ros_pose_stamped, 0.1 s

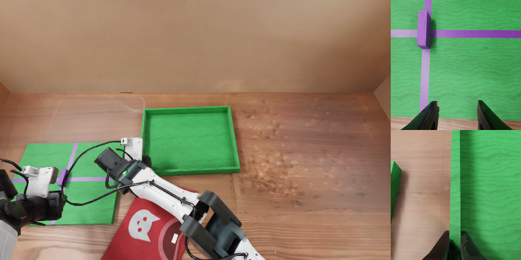R 430 198 35, 69 3 -73, 4 -100 0, 8. L 263 386 132, 48 2 -87, 4 -100 0, 33. Camera 62 5 783, 55 0 -83, -1 -100 0
right_pose: {position: {x: 0.4304, y: 0.1977, z: 0.0347}, orientation: {x: -0.929, y: -0.019, z: -0.370, w: 0.007}}
right_gripper: {position: 0.0078}
left_pose: {position: {x: 0.2627, y: 0.3860, z: 0.1323}, orientation: {x: -0.968, y: -0.018, z: -0.251, w: 0.006}}
left_gripper: {position: 0.0327}

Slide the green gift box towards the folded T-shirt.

right_pose: {position: {x: 0.4322, y: 0.2088, z: 0.0357}, orientation: {x: -0.918, y: -0.019, z: -0.395, w: 0.010}}
right_gripper: {position: 0.0001}
left_pose: {position: {x: 0.2627, y: 0.3859, z: 0.1325}, orientation: {x: -0.968, y: -0.017, z: -0.251, w: 0.006}}
left_gripper: {position: 0.0338}
